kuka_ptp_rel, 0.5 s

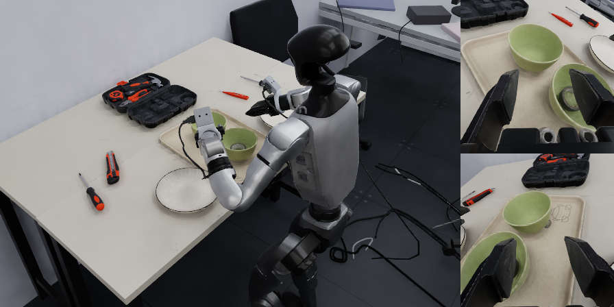R joints -14 -20 -4 -54 78 66 -44, 267 -81 120, 84 35 -40, 29 -93 -22, 54. L joints -23 49 3 -28 -64 54 -10, 303 83 116, 61 -69 -39, -66 -72 23, 56. Camera -439 913 918, 49 -61 -63, -78 -62 0

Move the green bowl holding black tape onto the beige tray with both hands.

END
